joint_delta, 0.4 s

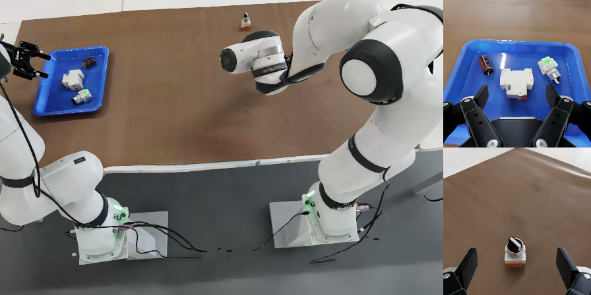R joints 15 4 17 -136 -75 119 133, 524 -285 114, 57 -62 -54, -74 -67 0, 88. L joints 26 25 7 -101 -43 92 138, 529 589 114, 6 -75 -66, -100 -7 0, 85. Camera -272 -23 967, 43 -1 -90, -7 -100 -2

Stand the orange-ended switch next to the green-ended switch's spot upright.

done
